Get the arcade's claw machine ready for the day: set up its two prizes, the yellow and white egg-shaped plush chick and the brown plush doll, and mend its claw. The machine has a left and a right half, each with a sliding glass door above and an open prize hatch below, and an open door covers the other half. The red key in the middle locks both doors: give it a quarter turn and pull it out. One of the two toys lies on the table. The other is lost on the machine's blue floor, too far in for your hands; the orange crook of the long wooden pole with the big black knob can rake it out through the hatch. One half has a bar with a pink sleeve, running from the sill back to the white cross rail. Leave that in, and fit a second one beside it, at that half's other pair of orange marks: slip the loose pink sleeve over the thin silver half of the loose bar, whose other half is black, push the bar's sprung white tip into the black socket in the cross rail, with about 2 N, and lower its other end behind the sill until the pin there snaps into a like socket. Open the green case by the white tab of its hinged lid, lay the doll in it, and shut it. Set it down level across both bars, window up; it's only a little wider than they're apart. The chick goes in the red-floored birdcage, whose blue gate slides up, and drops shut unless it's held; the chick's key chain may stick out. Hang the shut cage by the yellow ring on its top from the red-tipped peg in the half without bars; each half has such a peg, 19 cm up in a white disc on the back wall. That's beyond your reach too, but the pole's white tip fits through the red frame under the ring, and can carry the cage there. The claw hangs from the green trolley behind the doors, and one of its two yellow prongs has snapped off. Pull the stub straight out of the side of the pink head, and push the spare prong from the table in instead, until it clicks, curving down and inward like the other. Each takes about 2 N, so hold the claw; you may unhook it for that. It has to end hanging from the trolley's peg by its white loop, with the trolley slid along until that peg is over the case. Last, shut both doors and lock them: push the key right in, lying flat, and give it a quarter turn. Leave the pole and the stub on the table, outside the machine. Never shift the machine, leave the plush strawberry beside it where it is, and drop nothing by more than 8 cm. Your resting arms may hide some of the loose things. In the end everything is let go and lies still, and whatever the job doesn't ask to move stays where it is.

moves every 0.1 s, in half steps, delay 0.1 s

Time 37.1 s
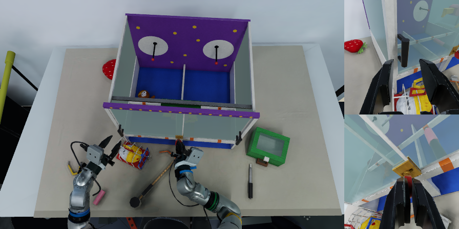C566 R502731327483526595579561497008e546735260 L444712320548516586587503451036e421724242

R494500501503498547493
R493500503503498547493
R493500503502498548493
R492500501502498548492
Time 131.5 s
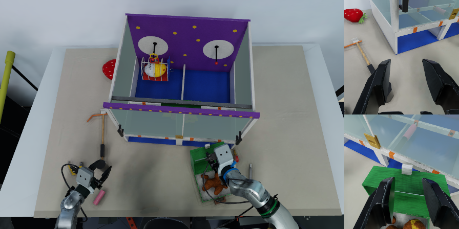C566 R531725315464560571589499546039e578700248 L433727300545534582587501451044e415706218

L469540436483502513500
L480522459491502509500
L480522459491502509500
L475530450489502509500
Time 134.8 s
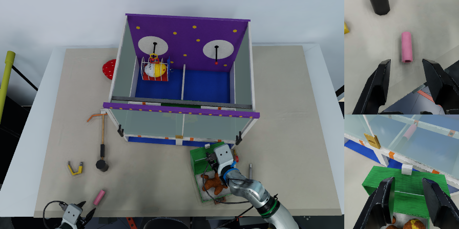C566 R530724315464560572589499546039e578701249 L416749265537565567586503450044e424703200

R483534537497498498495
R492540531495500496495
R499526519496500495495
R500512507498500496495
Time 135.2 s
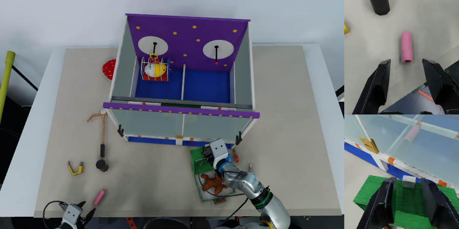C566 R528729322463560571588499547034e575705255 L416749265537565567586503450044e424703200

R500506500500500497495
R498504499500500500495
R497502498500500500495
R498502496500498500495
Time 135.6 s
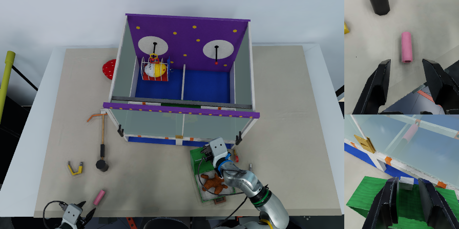C566 R528729322464561571589498546027e575706256 L416749265537565567586503450044e424703200

R498502496499498502495
R498502499499500502495
R500498500500500500495
R502498501500500500495
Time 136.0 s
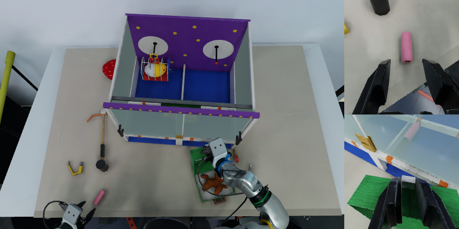C566 R528730322464561570588499547020e575706256 L416749265537565567586503450044e424703200

R500500500500500500495
R500500500500500500495
R500500500500500500495
R500500500500500500509
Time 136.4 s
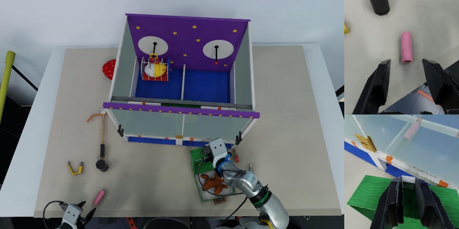C566 R528730322464561570588498547019e575706256 L416749265537565567586503450044e424703200

hold
hold
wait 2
Re496512502
R504490484514506505500e505520472
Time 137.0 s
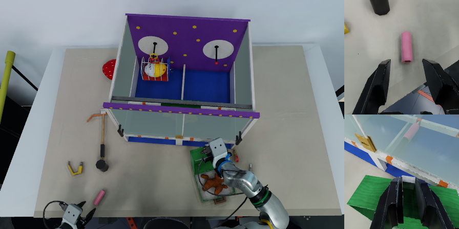C566 R527730322464561570588498547019e575706255 L416749265537565567586503450044e424703200

R511478468526514511500
R510468458539516514500
R506458460547516514500
R508464459548516512500
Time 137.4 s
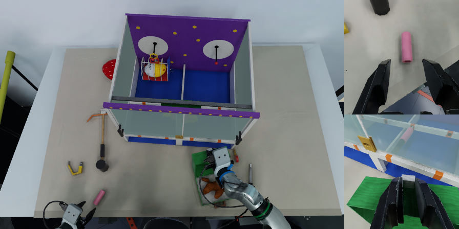C566 R530728316467549581592499539019e576710245 L416749265537565567586503450044e424703200

R507466456548516512500
R510470448543510509500
R512478439535504506500
R515488434524500500500
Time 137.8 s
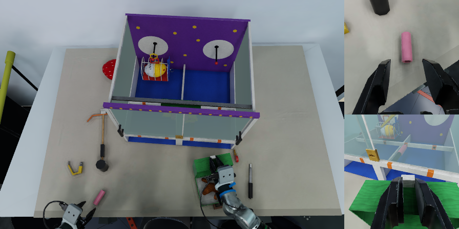C566 R532724308472525593596499529018e574715228 L416749265537565567586503450044e424703200

R513494433516498499500
R512504435510498497500e476452414
R511510437506498499500e472448423
R511524437
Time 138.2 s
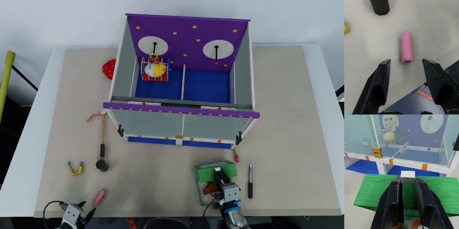C566 R536724297472516595596497529018e569711210 L416749265537565567586503450044e424703200

R511534437
R512546439
R509558440494498498500
R508568444491498499500
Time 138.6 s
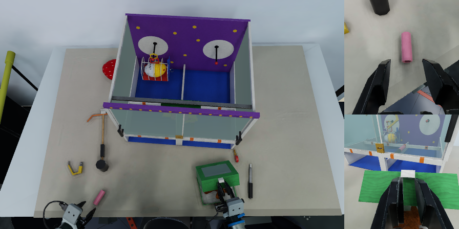C566 R539727287472512595596495529018e563706200 L416749265537565567586503450044e424703200

R502568445492498501500e474502481
R499552457
R497550463496498505500
R494542471
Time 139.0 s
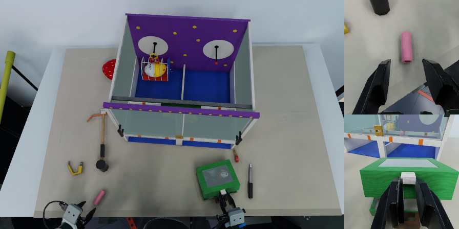C566 R541738280472515595596494529018e559707196 L416749265537565567586503450044e424703200

R494540474
R492528480496500505500
R491514486496500505500
R488506489496500505522
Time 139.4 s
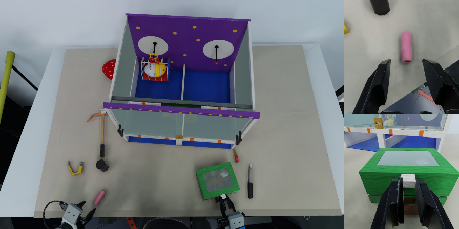C566 R542743278472515595596494529018e557710196 L416749265537565567586503450044e424703200

R490502490496500505522
R490502490496500505512
R490502490496500505500
R492502494
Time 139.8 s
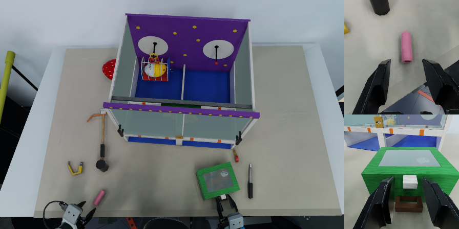C566 R542744277472515595596495529039e556710196 L416749265537565567586503450044e424703200

R495500496
R497500498
hold
hold
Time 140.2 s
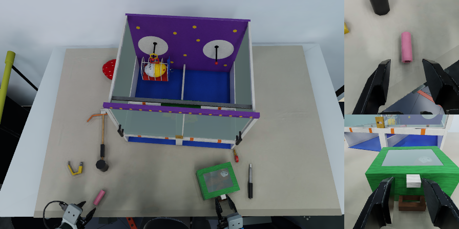C566 R541744277472515595596497529039e556709195 L416749265537565567586503450044e424703200

R506468477
R512436457
R511440468
R508462496507500500500
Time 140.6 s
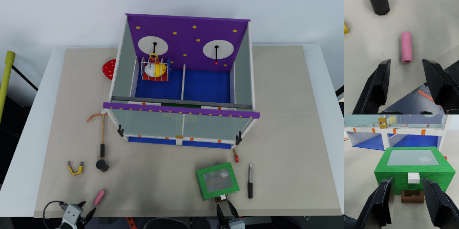C566 R541739271471519594595497530039e556702193 L417749265537565567586503450044e424703200

R505486506
R505496504
R503498502
R503498502
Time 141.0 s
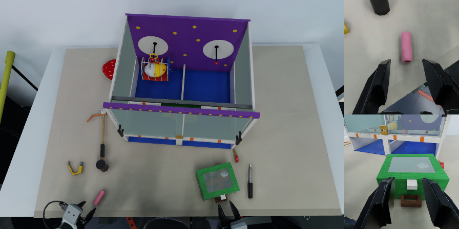C566 R542736271471516594595496530039e556699193 L417749265537565567586503450044e424703200

hold
hold
hold
hold
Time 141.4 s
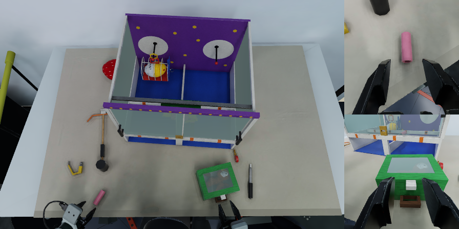C566 R542736271471516594595496530039e555699193 L417749265537565567586503450044e424703200

hold
Re475510487
Re449520475
Re431528473
Re430530481
Re422536486
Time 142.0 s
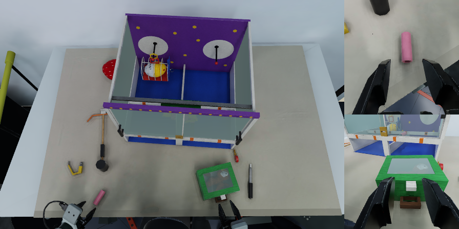C566 R542736271471515594595496530039e548702190 L417749265537565567586503450044e424703200

Re415540491
Re412544499
Re413546509
R500502497e412550516
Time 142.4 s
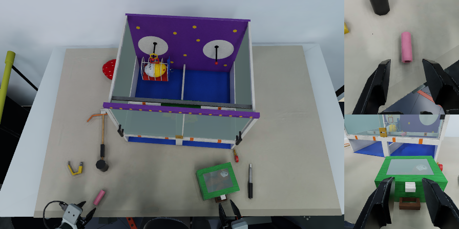C566 R542735272471515595596497529039e537708189 L417749265537565567586503450044e424703200

R498504496e415550525
R498502496e433540525
R498502496
hold
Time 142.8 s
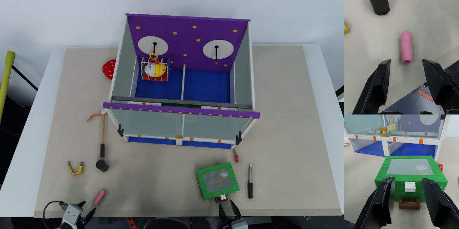C566 R542735271471515594595496530039e527715191 L417749265537565567586503450044e424703200

hold
hold
hold
hold
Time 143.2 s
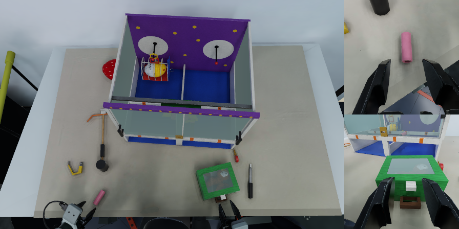C566 R542736271471515594595497530039e524716192 L417749265537565567586503450044e424703200

hold
hold
hold
R510486524500500500494 L507514510500500500491
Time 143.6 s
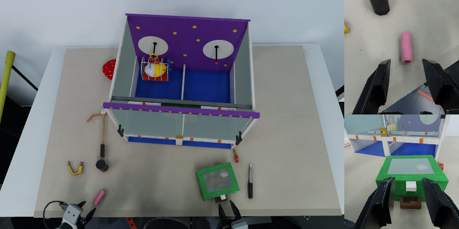C566 R542735271471515594595497530039e525717193 L417749265537565567586503450044e424704200

R518472550500498500494 L516528519500500500491
R523464564 L521538522499500502495
R526464563498500503500 L519538521
R528464564498500503500 L516534522
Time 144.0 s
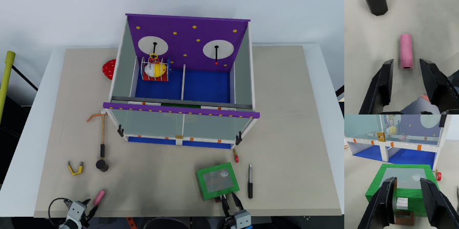C566 R544731280468515594594496533034e534721194 L419753269537564567586503450036e423706202

R527466561 L515530521
R527466561498500503500e597508543 L509520511498500499464
R529466563e598498553 L503512502497500500464
R529468563496500505500 L498506499499500502479
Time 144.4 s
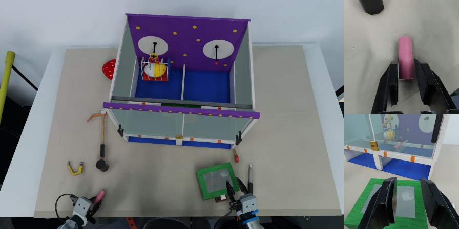C566 R548724291466516593593495535034e550725202 L422757272538564567586503449020e423709204

R533468563498502506500 L498506499499500502483
R535468564 L498506499499500502483
R536468563498502503500 L498506499497500500483
R535468564498502503500 L498504499
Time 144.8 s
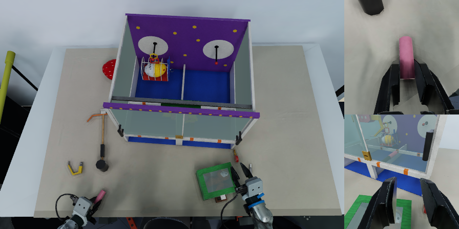C566 R551718303464516592593495538034e564724214 L422757272538564567586503449018e423709204

R537466566498500503500 L497504498
R534466566 L498504499
R521486557
R505500551498504503500
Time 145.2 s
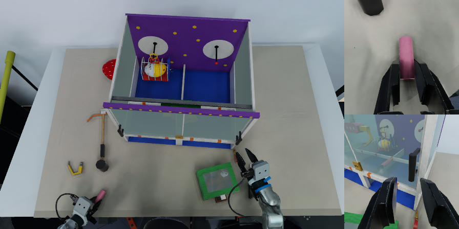C566 R555712314462516591592496539034e572721227 L422757272538564567586503448018e423709204

R496504544 L500472500
R497502542 L500442500
R502502536 L502430501
R506498522501504498476 L525420528514516501490
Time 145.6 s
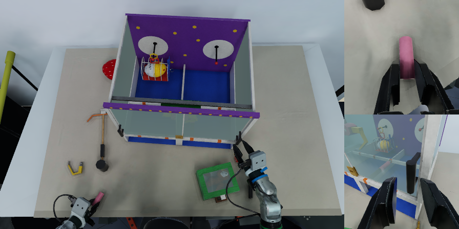C566 R553714321461517590592498540034e573721233 L421754270536568564587501450018e422706204

R509492511501504498476 L541424539518530503490
R511488505504504498487 L552444545519540504490
R506488505 L555466544519542504490
R506486505 L557482544519544504490
